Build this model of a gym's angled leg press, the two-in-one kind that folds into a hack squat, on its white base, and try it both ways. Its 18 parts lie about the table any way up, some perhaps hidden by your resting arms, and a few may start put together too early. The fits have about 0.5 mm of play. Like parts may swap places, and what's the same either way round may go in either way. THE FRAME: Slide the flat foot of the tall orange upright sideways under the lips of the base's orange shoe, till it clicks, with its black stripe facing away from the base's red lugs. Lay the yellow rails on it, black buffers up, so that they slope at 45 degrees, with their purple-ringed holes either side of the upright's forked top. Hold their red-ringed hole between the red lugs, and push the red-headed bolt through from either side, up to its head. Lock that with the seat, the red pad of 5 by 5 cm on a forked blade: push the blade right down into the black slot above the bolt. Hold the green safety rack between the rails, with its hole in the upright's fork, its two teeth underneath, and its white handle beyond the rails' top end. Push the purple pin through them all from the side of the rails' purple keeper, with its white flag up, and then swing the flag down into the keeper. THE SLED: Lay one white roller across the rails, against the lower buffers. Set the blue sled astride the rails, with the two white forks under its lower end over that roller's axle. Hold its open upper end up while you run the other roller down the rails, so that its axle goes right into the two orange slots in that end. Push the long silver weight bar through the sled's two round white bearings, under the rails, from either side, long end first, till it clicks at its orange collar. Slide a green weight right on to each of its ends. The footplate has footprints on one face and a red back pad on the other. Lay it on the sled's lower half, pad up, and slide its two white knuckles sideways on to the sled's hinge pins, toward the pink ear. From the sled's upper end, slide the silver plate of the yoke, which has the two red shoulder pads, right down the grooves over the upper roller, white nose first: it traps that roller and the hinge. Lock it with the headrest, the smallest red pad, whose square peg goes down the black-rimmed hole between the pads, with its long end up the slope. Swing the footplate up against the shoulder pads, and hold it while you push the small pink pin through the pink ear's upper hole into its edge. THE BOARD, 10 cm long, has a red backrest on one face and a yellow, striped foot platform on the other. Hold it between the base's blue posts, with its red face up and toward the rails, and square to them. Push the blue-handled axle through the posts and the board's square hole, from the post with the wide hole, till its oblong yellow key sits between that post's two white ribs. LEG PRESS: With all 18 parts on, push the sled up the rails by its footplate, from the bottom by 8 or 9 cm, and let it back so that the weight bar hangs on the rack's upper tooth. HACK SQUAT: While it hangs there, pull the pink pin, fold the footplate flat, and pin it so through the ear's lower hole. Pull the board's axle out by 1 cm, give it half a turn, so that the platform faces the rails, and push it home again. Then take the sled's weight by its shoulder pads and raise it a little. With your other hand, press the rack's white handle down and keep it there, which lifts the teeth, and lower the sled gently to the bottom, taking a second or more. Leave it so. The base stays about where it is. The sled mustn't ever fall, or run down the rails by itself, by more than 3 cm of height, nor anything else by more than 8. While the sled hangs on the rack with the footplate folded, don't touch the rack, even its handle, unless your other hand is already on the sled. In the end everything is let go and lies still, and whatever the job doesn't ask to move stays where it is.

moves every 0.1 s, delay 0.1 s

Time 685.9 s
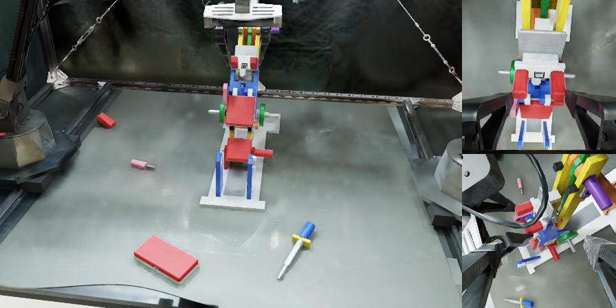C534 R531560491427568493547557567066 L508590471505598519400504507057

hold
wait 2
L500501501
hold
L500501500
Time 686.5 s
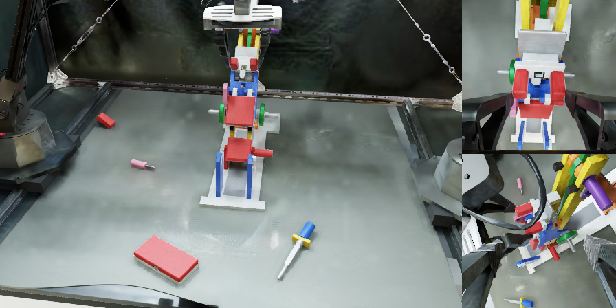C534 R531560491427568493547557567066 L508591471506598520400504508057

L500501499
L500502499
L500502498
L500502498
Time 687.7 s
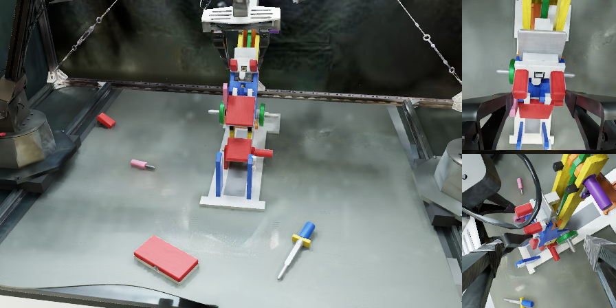C534 R531560491427568493547557567066 L507591470507598521400506507057

L499511490
L499511491
L499511491
L500509492
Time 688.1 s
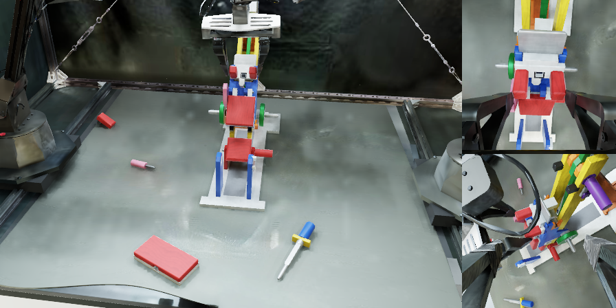C534 R531560491427568493547557567066 L507594467506598520400505508057

L499508494
L500506496
L500504497
L500502499
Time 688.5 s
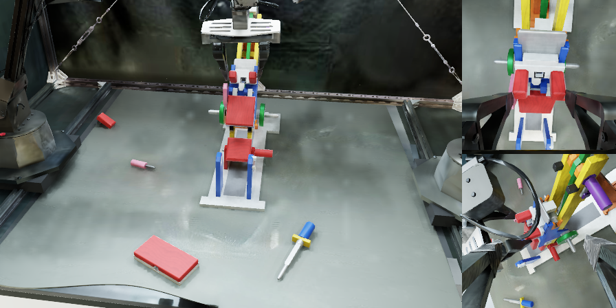C534 R531560491427568493547557567066 L507596466506598520400505508057

L500502499
L500502499
L500502499
L500502499
L500502499
L500502499
L500502499
L500502499
L500502499
L500502499
L500502499
L500502499
L500502499
L500502499
L500502499
L500502499
L500502499
L500502499
L500502499
hold
L500502499
hold
L500502499500500501514
L500501500500500500510
L501501499500500500508
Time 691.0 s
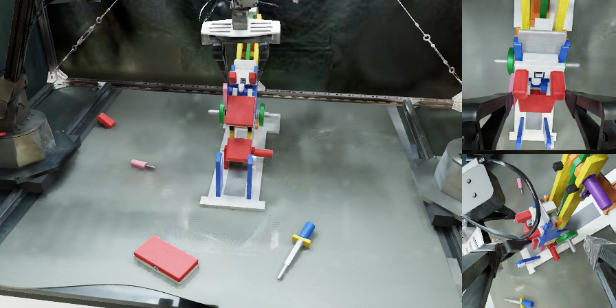C534 R531560491427568493547557567066 L507596465506598520400504508061

hold
hold
hold
L501501502
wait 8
L500493499
L499486498
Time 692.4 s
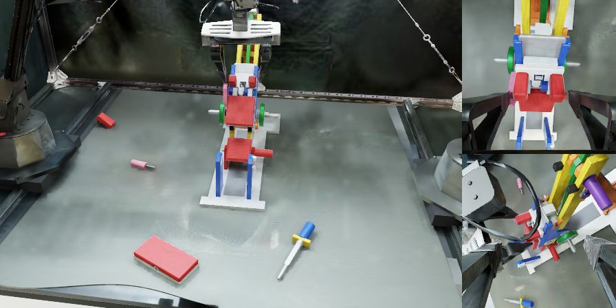C534 R531560491427568493547557567066 L507596465506598520400504508066

L499477496
L499471494
L493465499500506502500
L487460506501511505500
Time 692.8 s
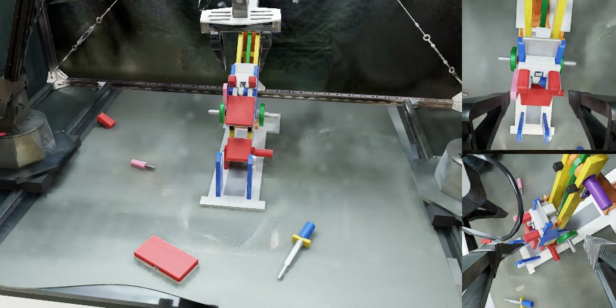C534 R531560491427568493547557567066 L506589464505598520400504507066

L471472527503523512500
L458486546504533517500
L447498557502536520487
L441505558500535521487
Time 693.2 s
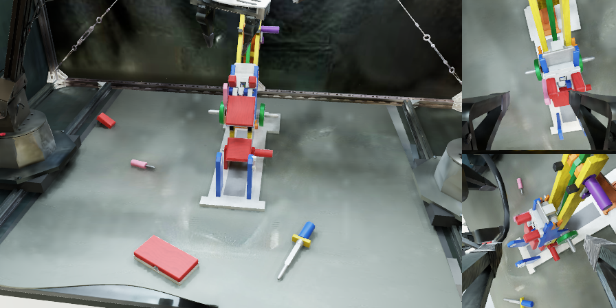C534 R531560491427568493547557567066 L497582473496597522409487540063

L438514550498535521492
L437520545496535521500
L437526538494535520500
L436530534492534520500
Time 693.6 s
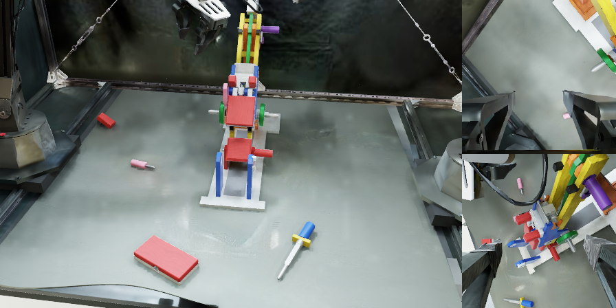C534 R531560491427568493547557567066 L476588491480595524445468577053

L435534526490532519500
L434537521489530518500
L434540514487529516500
L435542509486528516500
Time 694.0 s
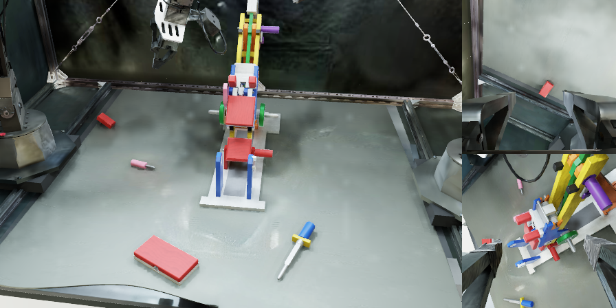C534 R531560491427568493547557567066 L454601501467591523490472595053

L435544504485526515500
L436546500485525514500
L446546496486520510500
L456546494488515508500
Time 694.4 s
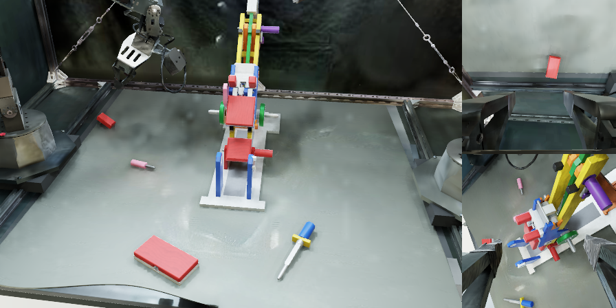C534 R531560491427568493547557567066 L433616502457588520526491596053

L472539495493509505500
L484533496496504503500
L491521497498502502500
L493512497
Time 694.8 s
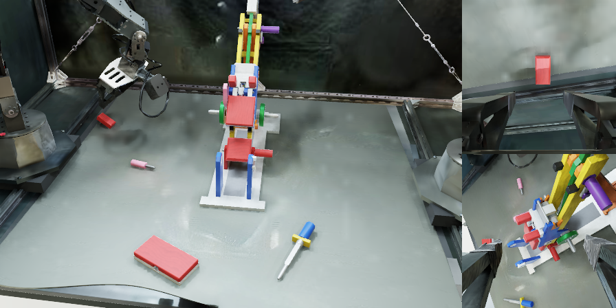C534 R531560491427568493547557567066 L425628502456588519537499593053

L494506498
L494505498498499502500
L494504498498499502500
L495503498
L495503498
L495503498
L495503498
L495503498
L495503498
L495503498
L496503498
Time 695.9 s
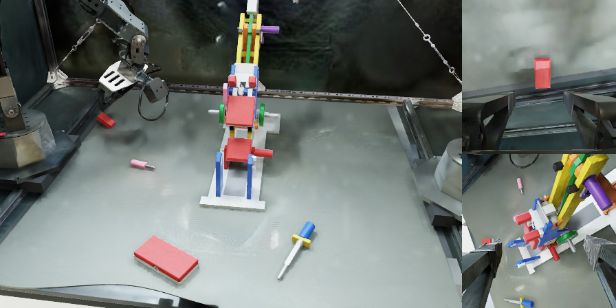C534 R531560491427568493547557567066 L424630502455588518538500593053

L497502498
L499501499
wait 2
L500504499
L500507500
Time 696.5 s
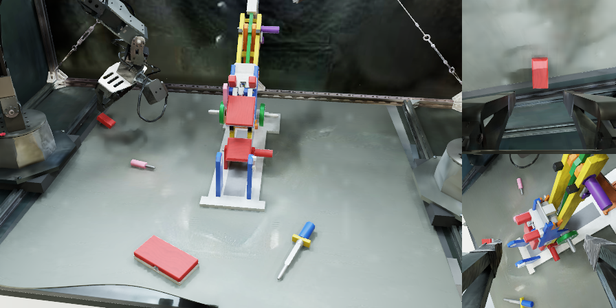C534 R531560491427568493547557567066 L423631501454587517537501593053

L500507500
L499507500
L499507500
L499506500
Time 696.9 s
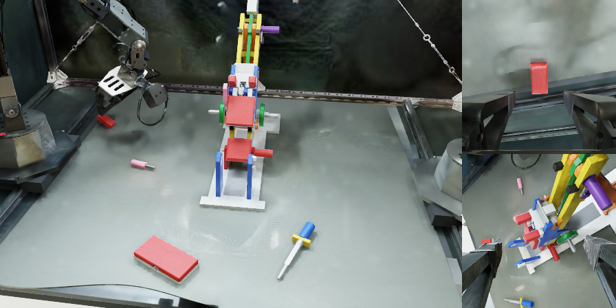C534 R531560491427568493547557567066 L423633501454587517538502592053

L499507500
L500507500
L500507500
L499507500
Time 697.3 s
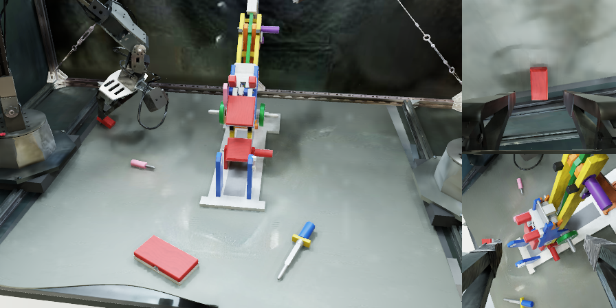C534 R531560491427568493547557567066 L423636501454587517538502593053

L499507500
L499507500
L499507501
L499508500
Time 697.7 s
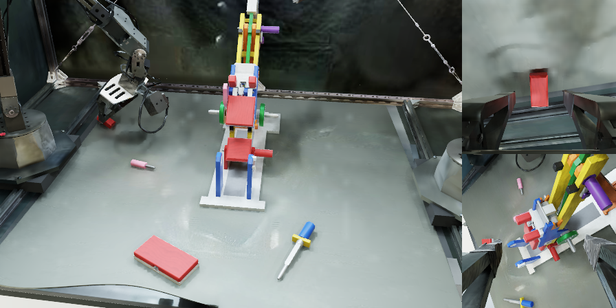C534 R531560491427568493547557567066 L423638501454587517538502592053

L499506501
L499507500
L499507500
L500507500
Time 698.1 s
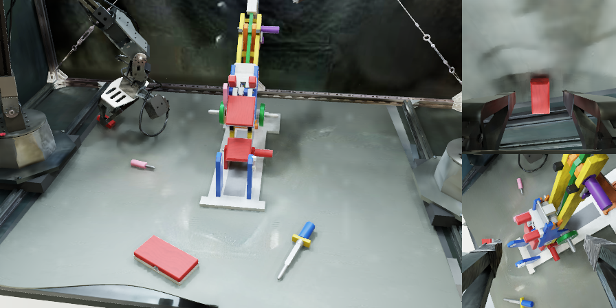C534 R531560491427568493547557567066 L424641501455587517538502592053

L499507500
L499507500
L499507500
L499507500
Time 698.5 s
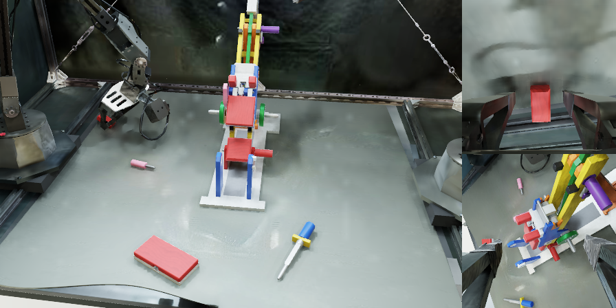C534 R531560491427568493547557567066 L424643501455587517538502592053

L499504500
L499502500
L500500500
hold
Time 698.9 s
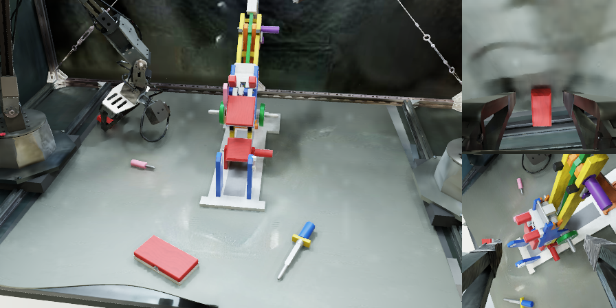C534 R531560491427568493547557567066 L424644501454587517538501593053

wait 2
L499500500500500500460
L499500500500500500460
L500500500500500500461
L500500500500500500479
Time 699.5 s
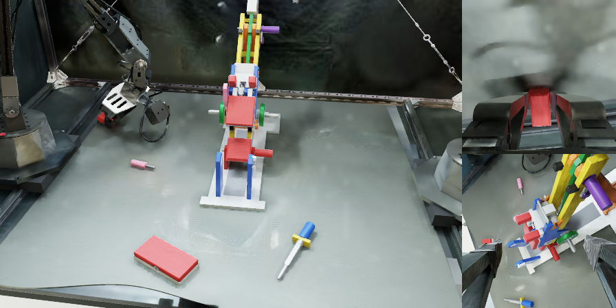C534 R531560491427568493547557567066 L424644501454587517538502592022

L500500500500500500479
L500500500500500500479
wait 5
R500492488506495505500 L501492500
R500484476512490509500 L503484500501499500490
R498486461520486514500 L517476503506495498490
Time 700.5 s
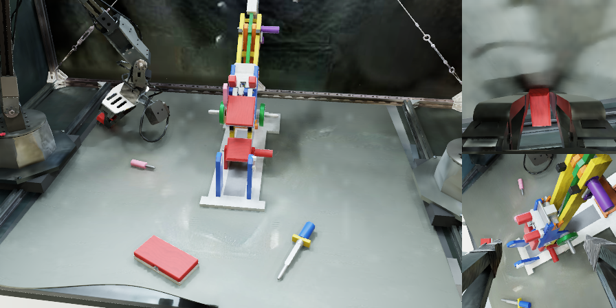C534 R531558489425566494543555571066 L423643501453587517537502593022

R495494452525485517500 L532471506511491495490
R497505452527487516500 L548462505516487492490
R500513456526490515500 L557454503519484490490
R507522461526493512500 L561447498520482488490
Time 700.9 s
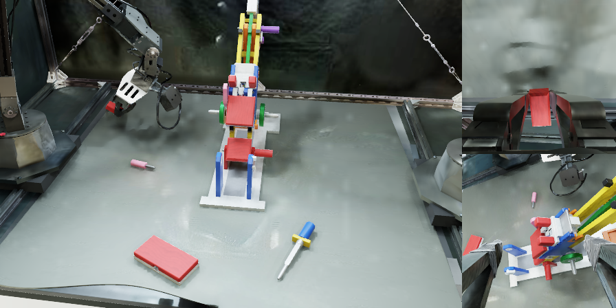C534 R530556474414552499519533592066 L433634502454586522524488596022

R511529465525495510500 L561443493520482487490
R514532473521498506500 L559441488519483486490
R514532480517500504500 L556439485519484485490
R509523489509501501500 L555440482519484484490
